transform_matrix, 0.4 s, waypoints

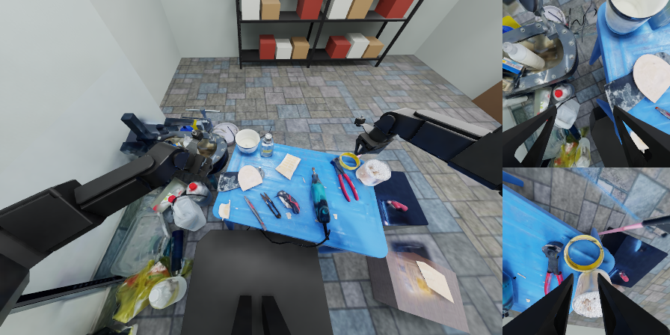R 578 -439 84, -2 -1 -100, 32 -95 0, 37. L 502 223 99, 39 -17 -91, -39 -92 0, 86. Base. Camera 218 25 568, 50 0 -87, 1 -100 0
right matrix: 0.946 0.323 -0.023 0.578 0.323 -0.946 -0.005 -0.439 -0.023 -0.002 -1.000 0.084; gripper: 0.037
left matrix: 0.834 -0.393 0.388 0.502 -0.356 -0.920 -0.166 0.223 0.422 0.001 -0.907 0.099; gripper: 0.086
base: 0.000 0.000 0.000

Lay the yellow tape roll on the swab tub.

right matrix: 0.942 0.329 -0.061 0.592 0.329 -0.944 -0.003 -0.459 -0.058 -0.017 -0.998 0.074; gripper: 0.032
left matrix: 0.834 -0.393 0.389 0.502 -0.355 -0.920 -0.166 0.222 0.423 0.001 -0.906 0.099; gripper: 0.088
